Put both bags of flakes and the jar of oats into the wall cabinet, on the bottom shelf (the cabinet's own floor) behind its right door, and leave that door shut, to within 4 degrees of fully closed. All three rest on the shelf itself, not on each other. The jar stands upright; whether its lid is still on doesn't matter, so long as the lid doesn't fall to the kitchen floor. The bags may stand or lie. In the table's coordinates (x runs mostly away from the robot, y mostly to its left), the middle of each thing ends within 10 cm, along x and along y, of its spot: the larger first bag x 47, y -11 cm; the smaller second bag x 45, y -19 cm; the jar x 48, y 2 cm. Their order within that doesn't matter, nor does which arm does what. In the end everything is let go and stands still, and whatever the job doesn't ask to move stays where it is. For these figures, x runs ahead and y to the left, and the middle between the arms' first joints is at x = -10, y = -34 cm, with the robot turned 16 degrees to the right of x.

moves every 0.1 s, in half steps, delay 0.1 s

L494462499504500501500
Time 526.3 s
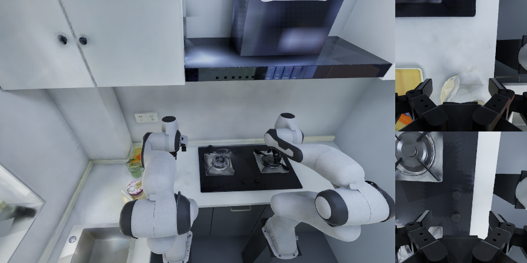C542 R619724432502600498508498400085e624638315 L467723427500600500503500400085e471638308

L488422496508500501500
L473380490516502502500
L458354484522502503500
L443348477529502506500
L429350471533504507500
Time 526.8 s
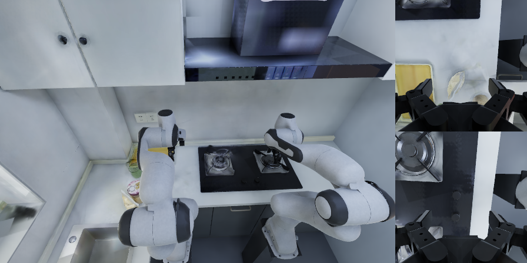C542 R619724432502600498508498400085e624638315 L465706428501600509503509400085e470642303

L424358469537504509500
L422362468539504510500
L423366471539504510500
L423368473541504510500
L424366479541504508500
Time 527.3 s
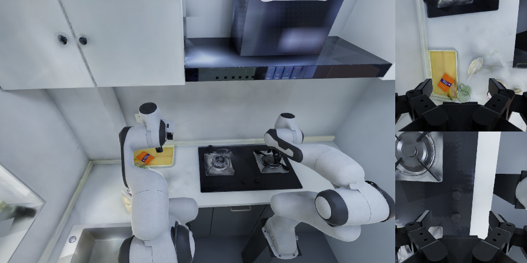C542 R619724432502600498508498400085e624638315 L452678425499594535501535406085e471652289

L425366485543502508500
L426364491546504507500
L428362495546504507500
L432362496546506503500
L436360497546508501500
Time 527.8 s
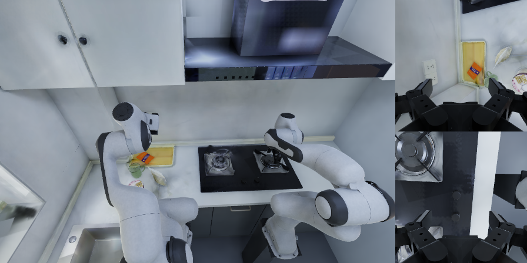C542 R619724432502600498508498400085e624638315 L438651422498578562499562422085e469660282

L442360494547510497500
L447358490547514495500
L450358485548516493500
L451360479548518491500
L447360472548518491500
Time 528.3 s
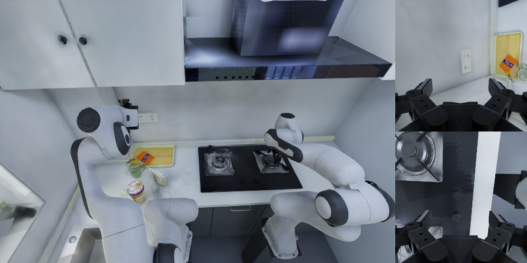C542 R619724432502600498508498400085e624638315 L424624419501555583497583445085e463663280

L446362470546518493500
L444362468546518493500
L444360468548518493500
L444358470547518495500
L446358472547518495500
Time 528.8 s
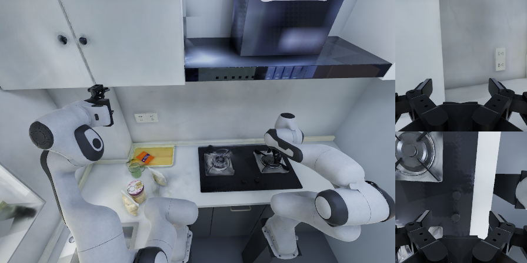C542 R619724432502600498508498400085e624638315 L411598411509528596498596472085e451666281

L447354478545518495500
L446352484545516495500
L453348503541516494500
L458346524539514496500
L476364555529510496500
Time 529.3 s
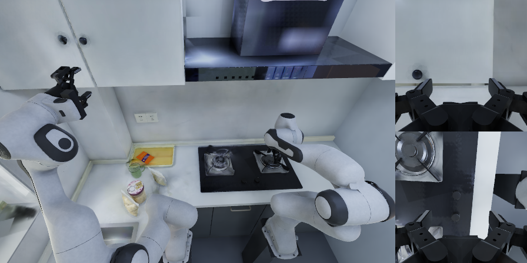C542 R619724432502600498508498400085e624638315 L399572405517498599501600502085e437666286

L488380581520506499500
L503408591510504499500
L509430588
L507450566
L505462551
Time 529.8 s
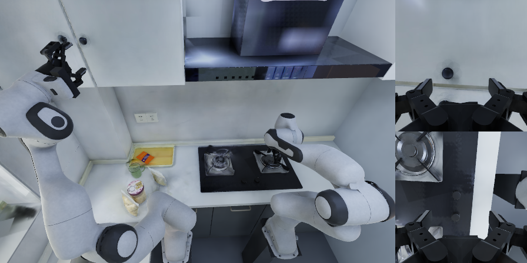C542 R619724432502600498508498400085e624638315 L398556417521487597503599512085e429659299

L502470543
L503476535
L503478535
L505480535
L505480533
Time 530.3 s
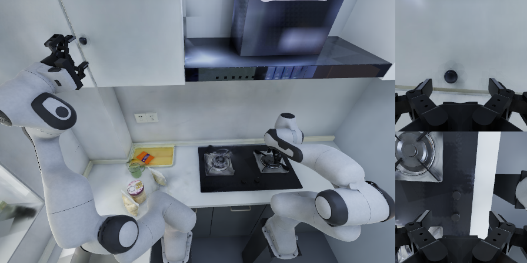C542 R619724432502600498508498400085e624638315 L398553422520488597503599512085e429655303

L505482533
L507482533
L506482529
L506482527
L504482527
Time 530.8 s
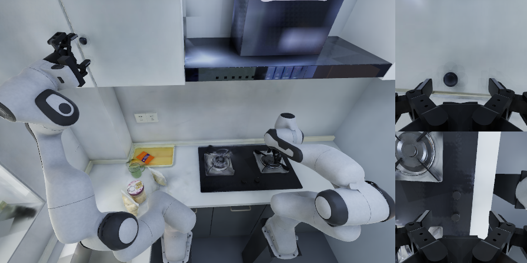C542 R619724432502600498508498400085e624638315 L399553426520488597503599512085e429654305

L503484523
L503484521
L503484519
L504484517
L504486517
L504486517
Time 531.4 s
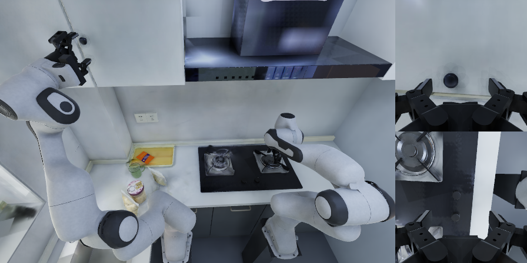C542 R619724432502600498508498400085e624638315 L399552427520488597503599512085e429653306

L502488514
L501490510
L499494506
hold
hold
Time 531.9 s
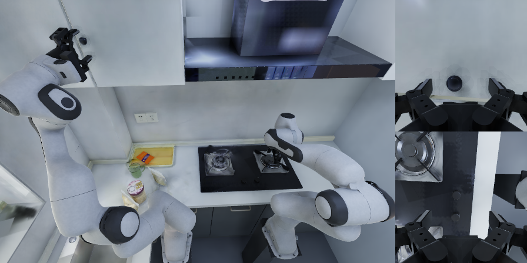C542 R619724432502600498508498400085e624638315 L399550429520487597503599513085e429651308

L499504496
L501504496
L503504496
L503504496
L503504496
L503494496502500500460
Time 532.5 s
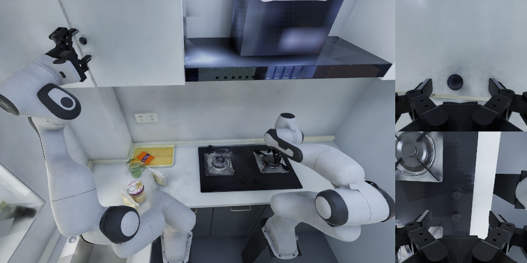C542 R619724432502600498508498400085e624638315 L399550429520487597503599513085e429651308

L503484496502500500460
L503484496502500500460
L504486499502500500460
L508488485500498500460
L510492473500496500460
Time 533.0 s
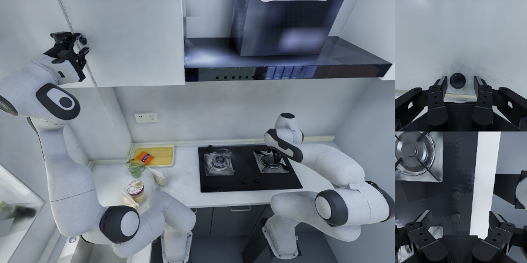C542 R619724432502600498508498400085e624638315 L398549428520485597503599514034e430651308

L516498446500490500473
L521500422500486500476
L522500420500486500476
L528500407502484498476
L533500400502484498490
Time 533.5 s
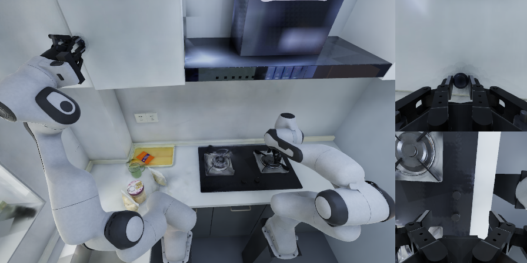C542 R619724432502600498508498400085e624638315 L399548421515486598502599514024e434652303

L538500394504482499490
L535500414504484499490
L541500413504484499490
L545500412504482499490
L550500406504480499490
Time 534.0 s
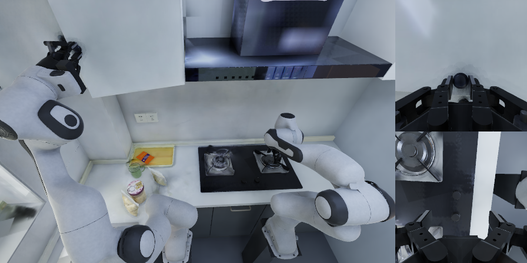C542 R619724432502600498508498400085e624638315 L403548406506485599500599515024e443655293

L546500422505484497490
L552500421505482497490
L558500420506482499490
L563500414506480499490
L557500429506484499490
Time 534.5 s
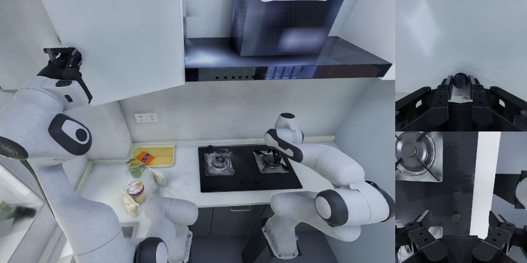C542 R619724432502600498508498400085e624638315 L410548392497484599499599516024e453659285

L563500428506482499490
L567500429504482499490
L574500424504480499490
L566500439504484499490
L572500438504482499490
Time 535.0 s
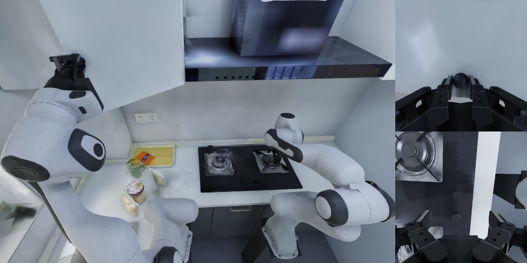C542 R619724432502600498508498400085e624638315 L419548380488482598497598517024e464664279

L578500439506482499490
L584500436506480499490
L572500448504482499490
L578498449504482499490
L584498452504480499490
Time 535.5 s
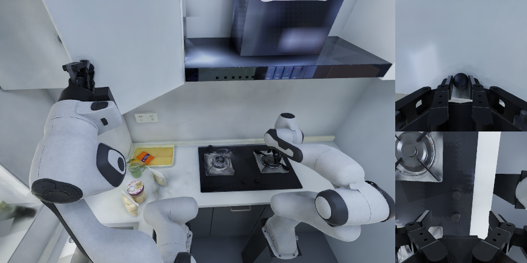C542 R619724432502600498508498400085e624638315 L430548369480481596495598518024e475669276

L588498450504478499490
L577500461504482499490
L582500464506482499490
L586498466507480497490
L592498465507480497490
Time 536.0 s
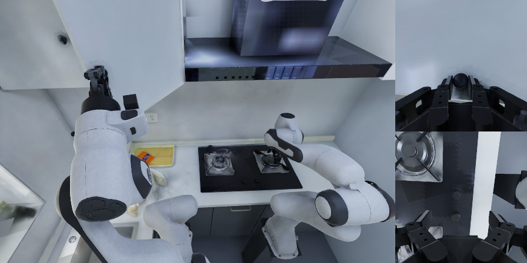C542 R619724432502600498508498400085e624638315 L442548360471480594492598519024e486674275

L576500475507482497490
L582498478507482497490
L586498480505480497490
L592498479505478497490
L577498485505482497490
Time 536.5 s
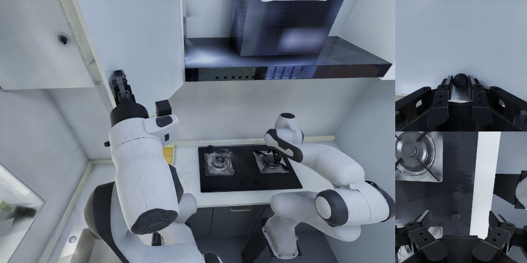C542 R619724432502600498508498400085e624638315 L456548354463478590489597520024e497678276

L582498490505480497490
L586498492505480495490
L596498492505480497490
L583498496505482497490
L591498499505482497490
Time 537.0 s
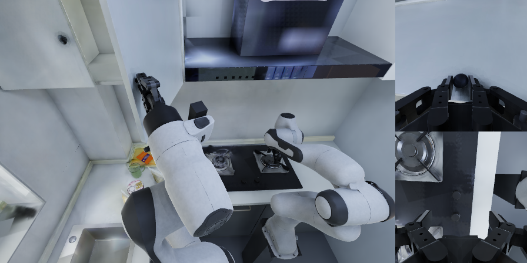C542 R619724432502600498508498400085e624638315 L470548350454476586487597520024e507681279

L594498504505482497490
L598498504505482497490
L586498507505484497490
L575498511505484497490
L563498513505484495490
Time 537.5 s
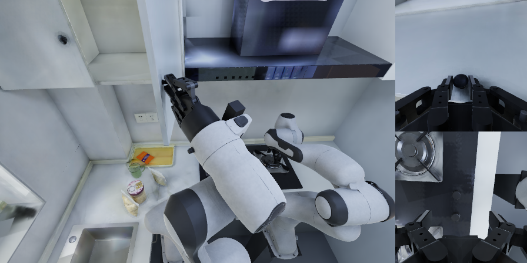C542 R619724432502600498508498400085e624638315 L486548349447475581484597519024e515683284

L551498513505486495490
L542498514505486495490
L534498513507488495490
L524498514505490495490
L518498513505490495490
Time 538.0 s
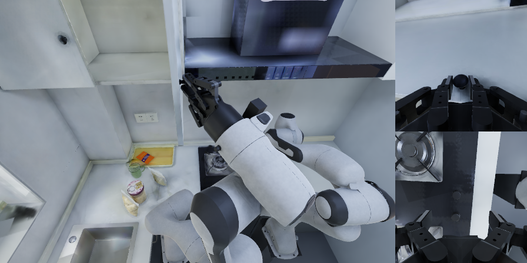C542 R619724432502600498508498400085e624638315 L496548349444474579482597519024e520683287

L516498513505490495490
L516498513505488495490
L518498513505488495490
L520498513505488495490e505492507
L516498513505488495490e501492504
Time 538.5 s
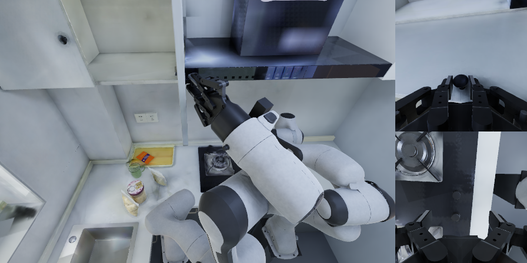C542 R619724432502600498508498400085e624638315 L499548350443474578482596519024e521683288

L510498512505490493490
L504498511505492493490
L499498510503494492490
L499498510503494492490
L499498510503494492490
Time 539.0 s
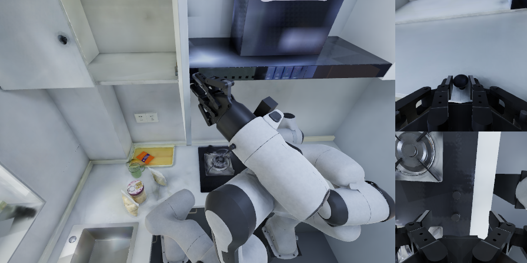C542 R619724432502600498508498400085e624638315 L501548350441473576481596519024e521683288

L499498510503494494490
L499498510503498494490
L497498510
L497498510
L497498510
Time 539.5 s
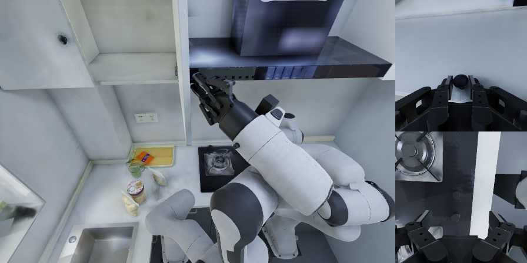C542 R619724432502600498508498400085e624638315 L501548350438473574482596520024e522683289

L497498510
L497498508498502498526
L499500508498502500526
L499500506498502500526
L500500502498502502517
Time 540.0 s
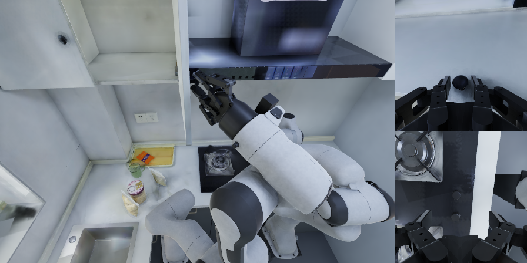C542 R619724432502600498508498400085e624638315 L501548351438474574484597521039e521683288

L512504471503512507505
L524510445507524509500
L524512431510540512500
L519520424512550512500
L505526428514556512500
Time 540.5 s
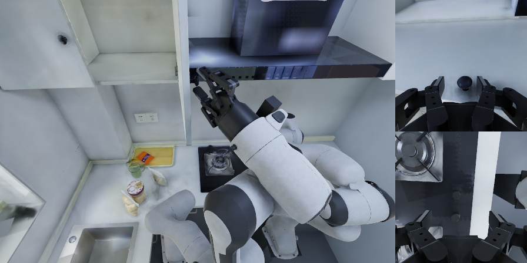C542 R619724432502600498508498400085e624638315 L503546348446471579485596525050e516683285

L489532438514558512500e391570413
L470538445512558512500e380570420
L457540449512558512500
L433546458505550509512
L416550463499542508512
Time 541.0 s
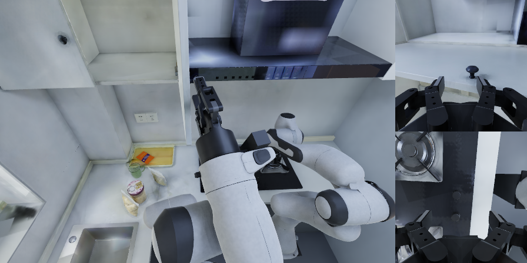C542 R619724432502600498508498400085e624638315 L500547338478463590494593537050e496688272

L408552468495534507511
L435544476499522506500
L437552487491516507500
L436560495485510508500e455536487
L423568499478508509500
